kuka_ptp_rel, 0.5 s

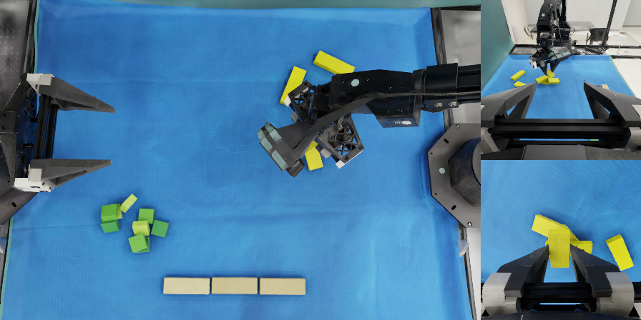R joints -10 5 30 0 55 -48, 61 -146 72, 0 -1 -100, 79 61 -1, 26. L joints 0 -54 70 -1 -11 0, 0 181 278, 0 -99 -10, -100 -1 1, 68. Camera -158 8 801, 23 -2 -97, 0 -100 2

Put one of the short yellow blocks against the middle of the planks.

R: PTP_REL {A1 9.47, A2 5.78, A3 -7.33, A4 -0.13, A5 1.78, A6 -4.27}
R: GRIP(13.3)
L: GRIP(67.6)
